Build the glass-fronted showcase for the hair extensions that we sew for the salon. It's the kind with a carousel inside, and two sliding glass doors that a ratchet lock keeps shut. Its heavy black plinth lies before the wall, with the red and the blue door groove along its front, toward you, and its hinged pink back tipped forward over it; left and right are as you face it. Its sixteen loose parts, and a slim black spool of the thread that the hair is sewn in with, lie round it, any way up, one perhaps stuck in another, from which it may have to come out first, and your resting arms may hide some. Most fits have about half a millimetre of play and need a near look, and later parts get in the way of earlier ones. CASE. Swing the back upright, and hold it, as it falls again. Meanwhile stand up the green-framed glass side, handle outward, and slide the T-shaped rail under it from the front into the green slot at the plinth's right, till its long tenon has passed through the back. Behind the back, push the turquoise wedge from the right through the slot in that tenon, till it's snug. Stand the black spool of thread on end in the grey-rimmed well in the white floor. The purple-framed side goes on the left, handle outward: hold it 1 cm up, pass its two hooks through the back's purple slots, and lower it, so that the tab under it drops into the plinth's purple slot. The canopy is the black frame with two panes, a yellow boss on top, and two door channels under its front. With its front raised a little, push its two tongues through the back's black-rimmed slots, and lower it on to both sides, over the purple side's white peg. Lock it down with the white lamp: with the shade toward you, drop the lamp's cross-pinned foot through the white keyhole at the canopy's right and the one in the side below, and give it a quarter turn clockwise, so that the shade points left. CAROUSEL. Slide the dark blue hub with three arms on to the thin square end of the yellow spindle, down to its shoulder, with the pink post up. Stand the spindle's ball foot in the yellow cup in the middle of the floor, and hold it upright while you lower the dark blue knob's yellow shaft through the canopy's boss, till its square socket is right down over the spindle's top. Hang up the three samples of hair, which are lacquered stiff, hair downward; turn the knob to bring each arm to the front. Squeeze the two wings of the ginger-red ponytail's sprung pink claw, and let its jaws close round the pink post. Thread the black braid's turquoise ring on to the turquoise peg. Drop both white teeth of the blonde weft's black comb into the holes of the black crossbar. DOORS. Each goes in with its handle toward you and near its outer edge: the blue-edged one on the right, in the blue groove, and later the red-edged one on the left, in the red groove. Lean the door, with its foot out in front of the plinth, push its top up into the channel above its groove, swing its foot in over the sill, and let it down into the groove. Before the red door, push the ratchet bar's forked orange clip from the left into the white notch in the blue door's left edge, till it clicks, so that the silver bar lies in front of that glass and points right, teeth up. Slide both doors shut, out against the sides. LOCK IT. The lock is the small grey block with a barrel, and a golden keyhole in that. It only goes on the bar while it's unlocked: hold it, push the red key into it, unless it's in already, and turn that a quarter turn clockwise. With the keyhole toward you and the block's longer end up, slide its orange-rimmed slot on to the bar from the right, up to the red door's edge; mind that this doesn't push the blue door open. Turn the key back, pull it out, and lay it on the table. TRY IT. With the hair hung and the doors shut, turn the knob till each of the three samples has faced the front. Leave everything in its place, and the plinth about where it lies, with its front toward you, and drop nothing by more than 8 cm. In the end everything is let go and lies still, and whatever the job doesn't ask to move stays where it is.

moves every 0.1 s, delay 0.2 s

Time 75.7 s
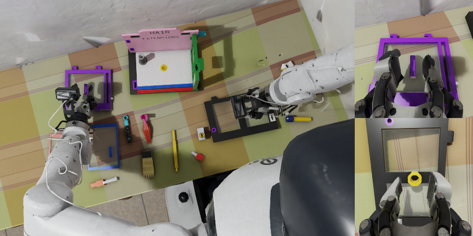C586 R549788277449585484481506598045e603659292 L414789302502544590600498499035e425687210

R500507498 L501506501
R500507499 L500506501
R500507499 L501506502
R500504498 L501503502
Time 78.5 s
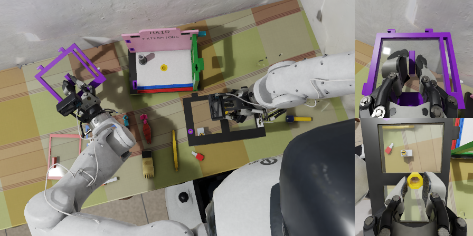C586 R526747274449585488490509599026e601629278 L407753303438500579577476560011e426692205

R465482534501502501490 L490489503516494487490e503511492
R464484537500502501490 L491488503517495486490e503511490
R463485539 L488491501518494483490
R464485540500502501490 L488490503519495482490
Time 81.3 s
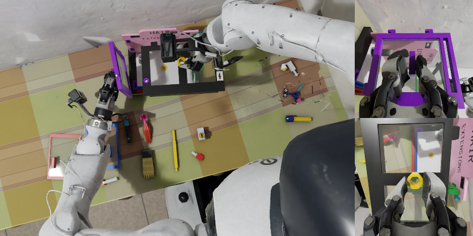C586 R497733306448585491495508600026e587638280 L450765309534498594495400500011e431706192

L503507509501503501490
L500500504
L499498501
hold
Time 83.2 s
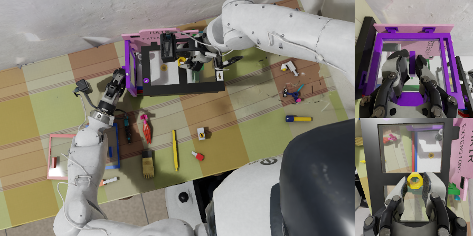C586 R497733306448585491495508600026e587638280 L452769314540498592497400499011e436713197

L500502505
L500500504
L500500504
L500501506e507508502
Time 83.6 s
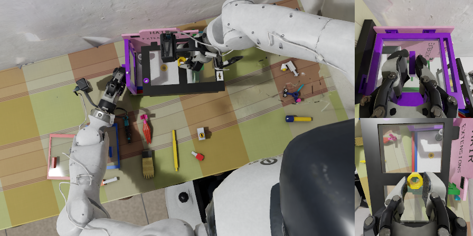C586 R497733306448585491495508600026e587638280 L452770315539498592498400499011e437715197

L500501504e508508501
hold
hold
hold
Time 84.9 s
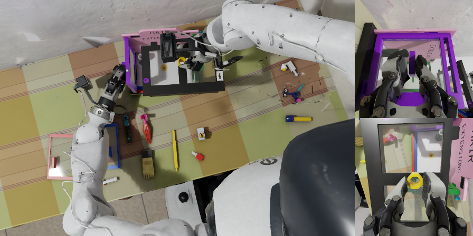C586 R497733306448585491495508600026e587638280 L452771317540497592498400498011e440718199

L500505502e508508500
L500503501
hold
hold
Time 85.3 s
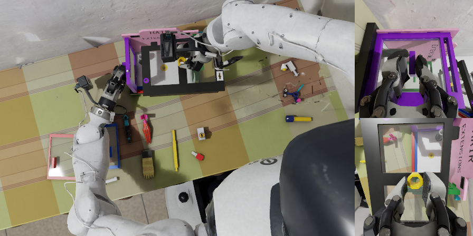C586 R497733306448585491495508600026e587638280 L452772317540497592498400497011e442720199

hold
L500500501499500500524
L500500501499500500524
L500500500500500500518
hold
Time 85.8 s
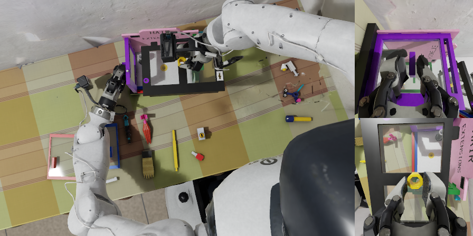C586 R497733306448585491495508600026e587638280 L452772318540497592498400498030e442720199

hold
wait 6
R486506503 L497500491
R473511505500501500490 L494500483
R472513502 L492500483
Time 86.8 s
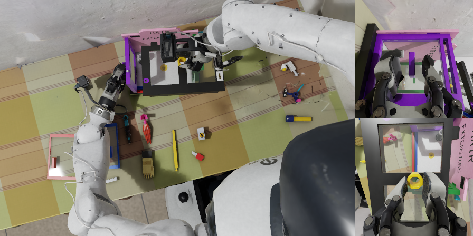C586 R495734307448585491496508600026e585640280 L452772316540497592498400498033e442719198

R478512502 L494500485
R482511503 L494499486
R485510502e492521505 L494499487
R488508502e496520505 L495499490e503503489
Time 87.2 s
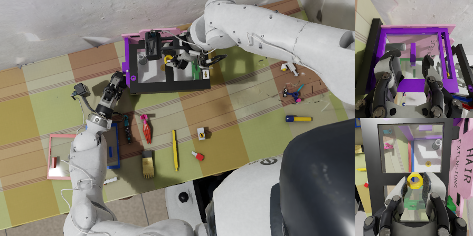C586 R486738309447585491496508600026e579648281 L449773310540497592498400498033e440718194

R490506501 L497499493e504504491
R494506503 L498499497
R497506502
R499506503 L500498501
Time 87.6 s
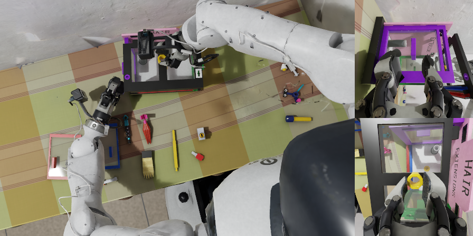C586 R482740310447585491496508600026e577653282 L447773306539498592498400498033e440718191

R500507503 L501498501
R500507504e503512505
R500507504e503513505 Le505505497
R498503501 Le505505497
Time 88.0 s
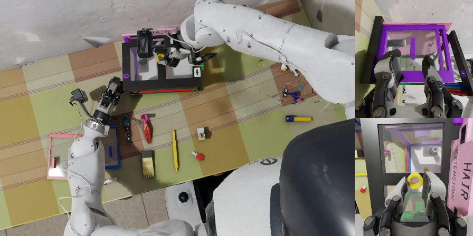C586 R482743312448585491496508600026e576656283 L448772306540497592498400498033e441719190

hold
hold
hold
hold
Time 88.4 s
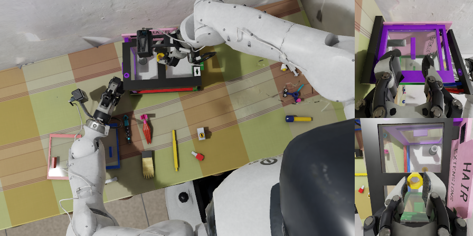C586 R481743312447585491496508600026e577658284 L448772306539497592497400498033e441719190

hold
hold
hold
hold
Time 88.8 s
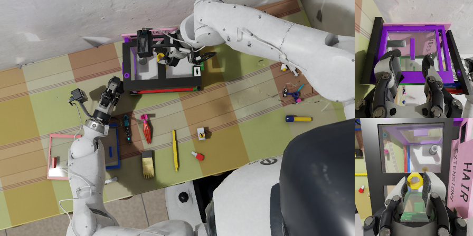C586 R482743312448585491496508600026e577659284 L447772307539497592498400498033e441720190

hold
R500502503
R500503505
R501503503
R501502502
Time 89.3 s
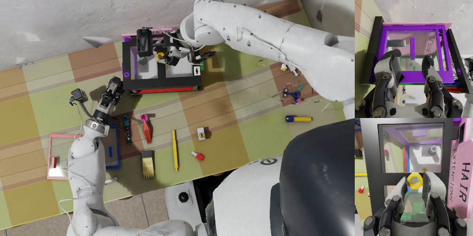C586 R481744313447584491496508600026e576659284 L448772307539497592498400498033e442720190

R501501502
R501501503e503507503
R501501503e504508504
R499499504
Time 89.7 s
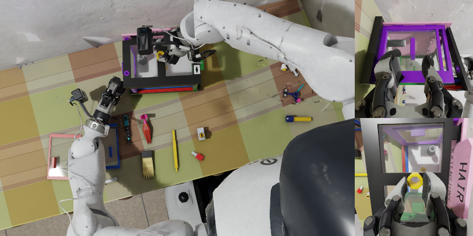C586 R482744314448585491496508600026e576661284 L448772307539497592498400498033e442720190

R499499506
R500500505
R500501502
hold
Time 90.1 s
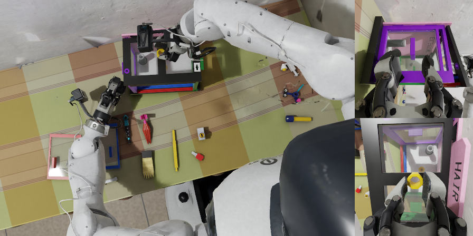C586 R482744316447585491496508600026e577663285 L448772307539497592498400498033e442720190

hold
hold
R500501502
R500501504
R500502503501501500490
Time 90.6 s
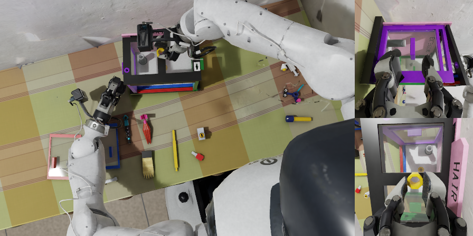C586 R481744316447585491496508600026e577663285 L448772307539497592498400498033e442720190

R500502501503501500490
R501501501503500500490
R501501501503500501490
R501501501503500501490
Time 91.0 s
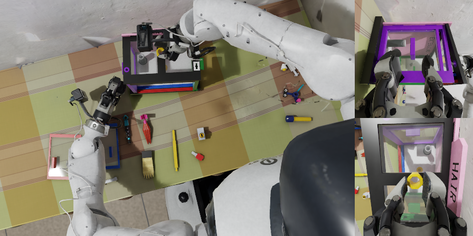C586 R481745316447585493497506600026e577663284 L448772307539497592498400498033e442720190

R501501501503500500490
R501501501503500500490e506500503
R501502501504500500490e506501503
R500502500503501500490
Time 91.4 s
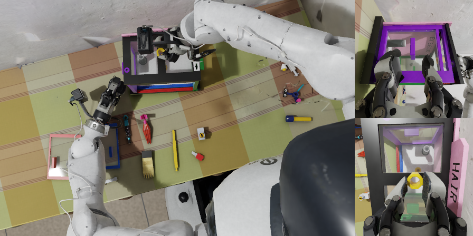C586 R481746316447585497496501600026e578662285 L448772307539497592498400498033e442720190

R501502500504501500490
hold
hold
hold
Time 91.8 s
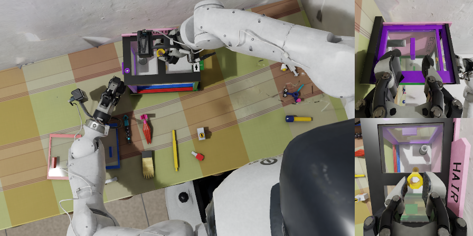C586 R481746316447585501497497600026e579661285 L448772307539497592498400498033e442720190

hold
R501501501500500500519
R501500501500500500519
R500500501500500500516
hold
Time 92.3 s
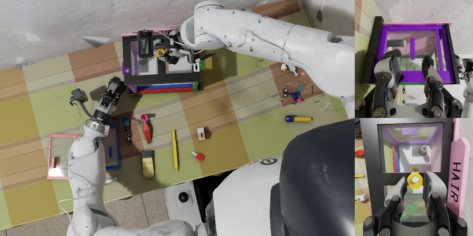C586 R481746316447585501497497600041e579661285 L448772307539497592498400498033e442720190

hold
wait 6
R508489500 L497500478496497510500
R516477501 L494500456492495520500
R528470505500501497490 L509496453495500524500
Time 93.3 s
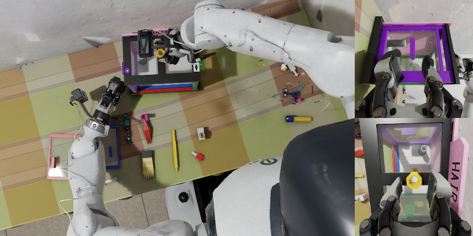C586 R483746316447585500496497600044e581658286 L447772304537501593504400499033e439716186

R537472506499502494490 L526491463500506524500
R544475506498503492481 L535487476506510520500e495482479
R548477506498504491485 L537486485508512519500e501492485
R553486507496507488491 L541483492511512519500
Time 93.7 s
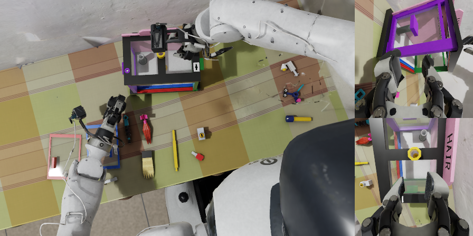C586 R497736317455589500499500600029e590649286 L454770289540514591539408497033e432703173

R556493507493510485500 L546479495512514520500
R551502505492512484500e507490497 L546477499512512522500
R544506505492512484500e500496498 L545474501513509523500
R544513505491513483500 L544470503512506523500
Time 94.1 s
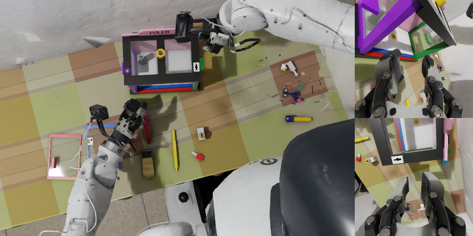C586 R519733318474596495513509599021e597644286 L473763286552514585564428473033e432701169

R544517504489515482500 L543468505512503524500
R547523502488516481500 L543465507513500525500
R547526502489516482500 L543464507513498525500
R547529501490516484500 L544463507512498524500
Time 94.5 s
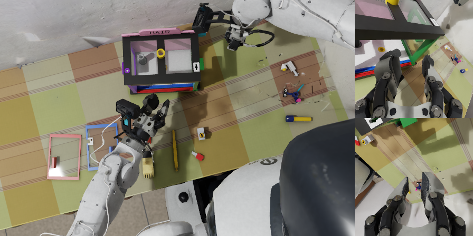C586 R538740320498598482537518591021e596647287 L490751288549518586584463460033e432699168

R547530501491515486500e497520506 L543462509513497524500e513525502
R546531501493514488500e501516505 L526475506508498513500e511519501
R545531501496513489500 L510490501
R543532499497512493500
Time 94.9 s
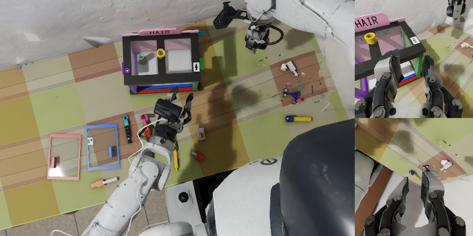C586 R557752320512594468559519578021e597655290 L504738291540517590592498460033e434704168

R542533499499511495500
R542535497501511497500
R542535496501510498500
R543535496502510498500e516507503
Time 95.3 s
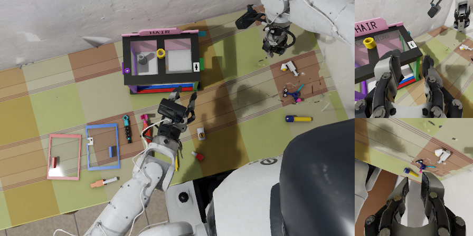C586 R574766320513593465573515567021e602660292 L504738291539518590592498460033e435705168

R541536497503510499500e515509502
R543536496502509498500
R543536496502509499500
R525522496501506499500
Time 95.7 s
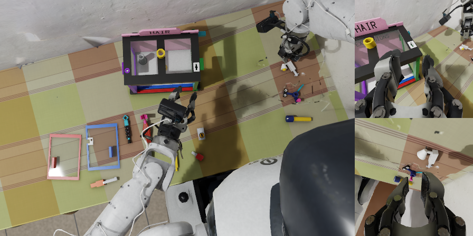C586 R591780319510594467582511557021e609663293 L504738291539518590592498460033e435705168

R509507497
hold
hold
R499508501
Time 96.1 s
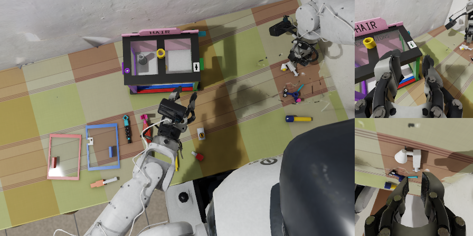C586 R598786318510594467584510553021e613668293 L504738291539518590592498460033e435705168

R500514502
R500515500
R499512500
R498510500
R498508500
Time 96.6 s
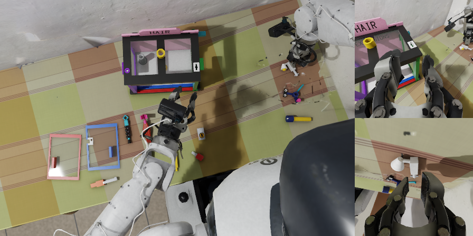C586 R598791319510594467585510553021e612671293 L504738291539518590592498460033e435705168

R498505500
R498504500
R497505500
R497507499
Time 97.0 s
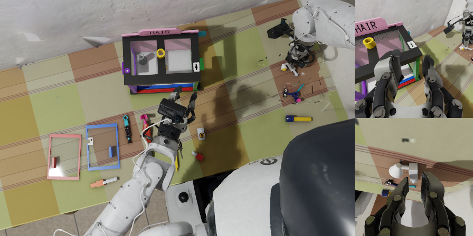C586 R598794319510594467585510553021e611674293 L504738291539518590592498460033e435705168

R498507499
R498504500500501501480
R498501500500501501480
R499500501500500500487
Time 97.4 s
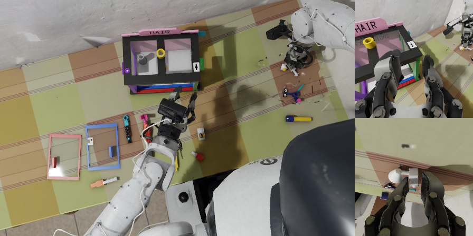C586 R597796318510594467585510552014e611676293 L504738291539518590592498460033e435705168

R500500500500500500487
R499500500500500500487
hold
hold
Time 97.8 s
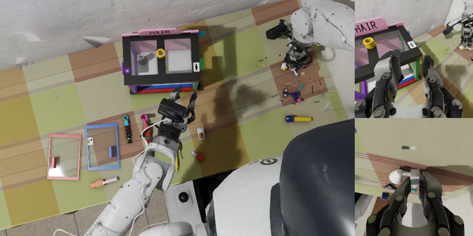C586 R597795318509594466585510552014e611673293 L504738291539518590592498460033e435705168

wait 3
R500486500
R499473500
R491466503506497502490
R483467501511494504490
R470468498517490506490
R461469498522488507490
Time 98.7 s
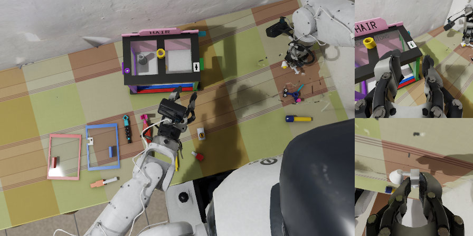C586 R593785318508596475582508556013e612662292 L504738291539518590592498460033e435705168

R455467495521485509490
R453467494521484510490
R453468495520484512490
R453469493517483514490
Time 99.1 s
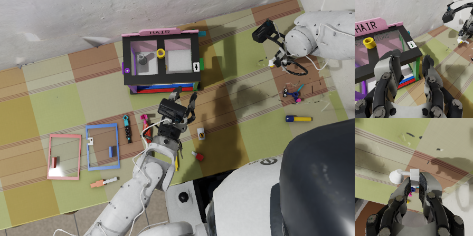C586 R575772318498600509569495572013e612644287 L504738291539518590592498460033e435705168

R457470495515483515490e499478487
R459472495514483515490e498482489
R460473496513482515490
R458473495512481516490
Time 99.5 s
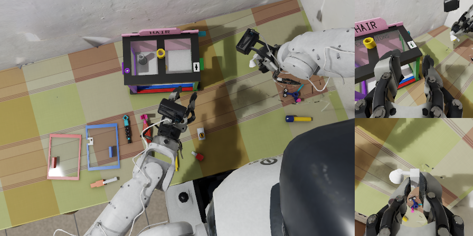C586 R556760316472592529551489586013e611635282 L504738291539518590592498460033e435705168

R459473495511482517490
R461474495509483517490
R460475494506484518490
R458475493505484520490
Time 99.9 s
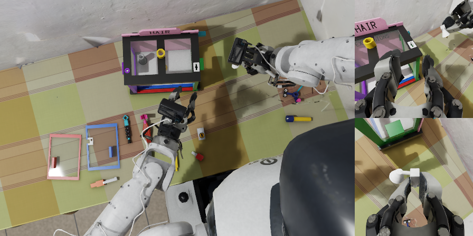C586 R536747313439573530526483595013e613635282 L504738291539518590592498460033e435705168

R455475491500484523490
R453475488495484524490
R457479490492486523490e493530515
R460484489491487522490
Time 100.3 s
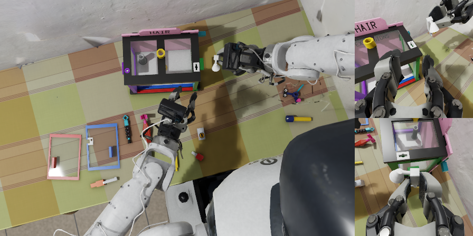C586 R519737309415551514509488599013e614640285 L504738291539518590592498460033e435705168

R478502495495493512490
R493517499498498504490
R499513500
R500505500
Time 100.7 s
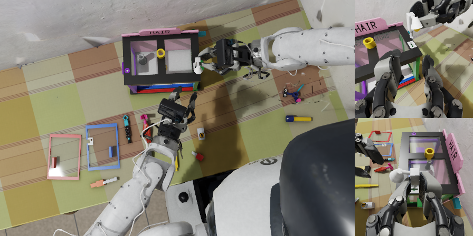C586 R509735307406533500499497600013e611650290 L504738291539518590592498460033e435705168

hold
hold
R501503500
R501506500499501500490
R501506500
